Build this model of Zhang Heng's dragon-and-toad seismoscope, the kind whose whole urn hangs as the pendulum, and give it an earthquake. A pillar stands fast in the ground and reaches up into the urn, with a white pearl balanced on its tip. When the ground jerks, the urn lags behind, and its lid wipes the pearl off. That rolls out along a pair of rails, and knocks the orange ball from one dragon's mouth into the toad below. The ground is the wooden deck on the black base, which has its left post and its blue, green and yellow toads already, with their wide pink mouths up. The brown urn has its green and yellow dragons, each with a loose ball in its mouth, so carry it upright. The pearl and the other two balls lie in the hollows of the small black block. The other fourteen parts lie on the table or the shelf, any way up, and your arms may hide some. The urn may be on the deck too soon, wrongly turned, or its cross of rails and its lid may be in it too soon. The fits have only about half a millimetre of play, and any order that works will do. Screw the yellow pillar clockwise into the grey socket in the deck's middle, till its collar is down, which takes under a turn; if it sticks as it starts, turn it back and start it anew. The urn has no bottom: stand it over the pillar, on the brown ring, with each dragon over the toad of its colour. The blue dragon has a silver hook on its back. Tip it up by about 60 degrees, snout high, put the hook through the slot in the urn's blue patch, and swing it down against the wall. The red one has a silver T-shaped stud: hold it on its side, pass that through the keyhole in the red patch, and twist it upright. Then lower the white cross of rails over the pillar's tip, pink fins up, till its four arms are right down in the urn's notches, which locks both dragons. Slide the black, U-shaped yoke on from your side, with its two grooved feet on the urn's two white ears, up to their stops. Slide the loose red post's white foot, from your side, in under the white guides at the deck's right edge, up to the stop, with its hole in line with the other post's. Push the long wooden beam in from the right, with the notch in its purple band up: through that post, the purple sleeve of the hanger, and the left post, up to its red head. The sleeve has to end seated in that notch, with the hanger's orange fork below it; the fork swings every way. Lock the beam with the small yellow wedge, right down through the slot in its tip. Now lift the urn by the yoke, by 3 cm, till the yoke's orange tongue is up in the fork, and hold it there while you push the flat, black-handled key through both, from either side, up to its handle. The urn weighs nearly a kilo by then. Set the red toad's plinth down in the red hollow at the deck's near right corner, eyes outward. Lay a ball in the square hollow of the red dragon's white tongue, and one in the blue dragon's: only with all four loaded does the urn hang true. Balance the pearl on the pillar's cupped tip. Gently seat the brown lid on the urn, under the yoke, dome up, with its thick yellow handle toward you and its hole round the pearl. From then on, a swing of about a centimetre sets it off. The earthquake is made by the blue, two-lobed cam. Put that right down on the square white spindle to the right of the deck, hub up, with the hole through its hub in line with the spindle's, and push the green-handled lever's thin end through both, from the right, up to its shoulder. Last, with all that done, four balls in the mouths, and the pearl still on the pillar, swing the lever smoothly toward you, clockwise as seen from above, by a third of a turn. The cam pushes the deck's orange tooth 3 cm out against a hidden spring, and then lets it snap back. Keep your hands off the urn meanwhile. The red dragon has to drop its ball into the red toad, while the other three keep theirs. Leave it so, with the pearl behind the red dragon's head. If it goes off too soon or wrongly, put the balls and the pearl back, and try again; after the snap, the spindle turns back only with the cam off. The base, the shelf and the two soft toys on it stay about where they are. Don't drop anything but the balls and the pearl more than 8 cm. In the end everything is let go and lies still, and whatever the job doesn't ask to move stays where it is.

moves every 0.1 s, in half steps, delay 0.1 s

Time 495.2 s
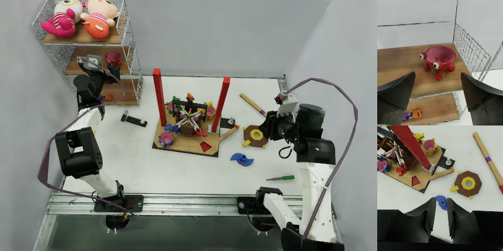C559 R577665352471557577595508530020 L419663426516486598599500484086

L499494496
L501496498
hold
hold
hold
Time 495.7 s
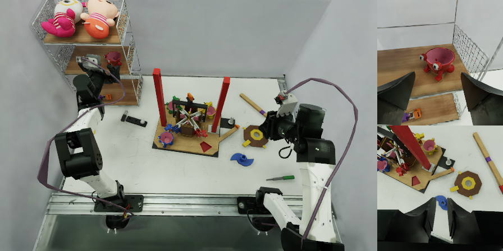C559 R577665352471557577595508530020 L419662426516486598599500484086

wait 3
L501500504
L499502510498500499500
L501500525
L501500540
L503508555
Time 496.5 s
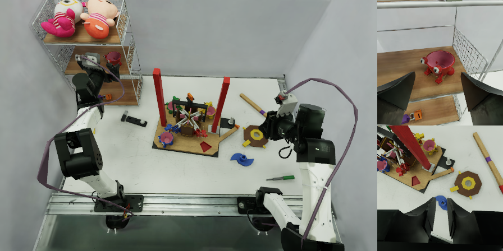C559 R577665352471557577595508530020 L419657427516483597599501484086

L508526567490500497500
L509536563488500497500
L510536555488500497500
L506534537492500498500
L504530528492498498500
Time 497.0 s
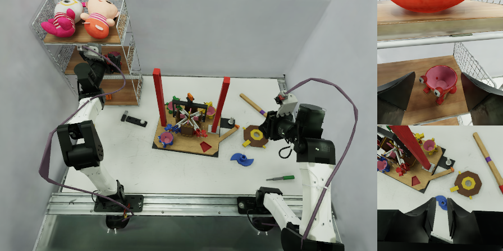C559 R577665352471557577595508530020 L420656437517484597598501483086

L503532519494498498500
L502530515494498498500
L503532513494500498500
L503532513494500498500
L503532513494500498500
